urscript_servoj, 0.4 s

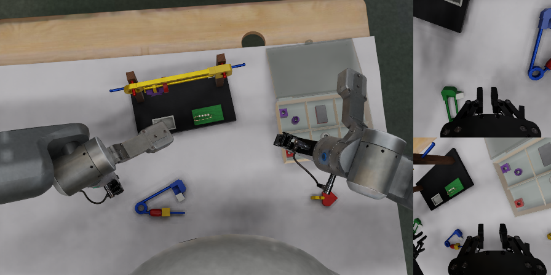R joints 26 67 -57 -131 137 4 -59, 303 -148 159, 30 32 -90, -36 -84 -41, 24. L joints -89 45 130 -117 -91 50 21, 288 181 75, 8 -1 -100, -90 -43 -7, 12. Camera 133 11 1190, 19 -2 -98, -8 -100 0
servoj([0.4548, 1.1690, -0.9986, -2.2913, 2.3907, 0.0763, -1.0268]) # right
rq_move(167) # right
servoj([-1.5502, 0.7802, 2.2709, -2.0348, -1.5819, 0.8779, 0.3747]) # left
rq_move(210) # left

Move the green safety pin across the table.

rq_move(169) # right
servoj([-1.6550, 0.9032, 2.3705, -1.9729, -1.3303, 0.8175, 0.0544]) # left
rq_move(216) # left
